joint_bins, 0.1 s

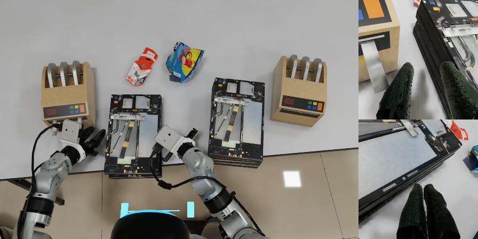R joints -22 1 26 -8 -25 51 28, 351 14 77, 70 48 -53, 69 -62 36, 0. L joints -15 67 -15 5 -65 28 -15, 359 220 72, 77 -39 -51, -34 -92 20, 28. Camera 13 -7 944, 40 -2 -92, -2 -100 1

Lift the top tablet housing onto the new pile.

127 130 129 128 127 130 127 0 129 128 128 124 126 129 132 100
